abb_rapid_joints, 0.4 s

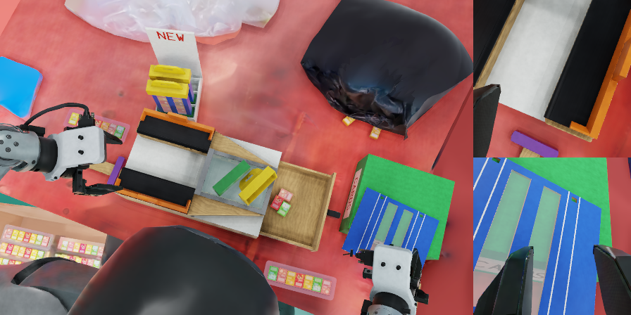R joints -3 -74 37 -29 48 13 -39, 247 -243 121, 83 -9 -55, 21 -87 45, 30. L joints 55 71 46 -27 -40 11 -55, 151 237 174, 34 -55 -76, -85 -53 0, 71. Camera 115 -1 788, 22 11 -97, 46 -89 0
T_ROB_R: MoveAbsJ [-3.5,-74.1,36.7,-29.4,47.6,13.2,-38.9], vmax, fine, tool0;
T_ROB_R: g_MoveTo 30.3;
T_ROB_L: MoveAbsJ [54.6,71.4,46.0,-26.9,-40.5,11.4,-54.6], vmax, fine, tool0;
T_ROB_L: g_MoveTo 70.7;

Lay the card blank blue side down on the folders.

T_ROB_R: MoveAbsJ [4.7,-65.5,50.7,-22.0,2.4,14.1,-56.7], vmax, fine, tool0;
T_ROB_R: g_MoveTo 29.9;
T_ROB_L: g_MoveTo 72.4;
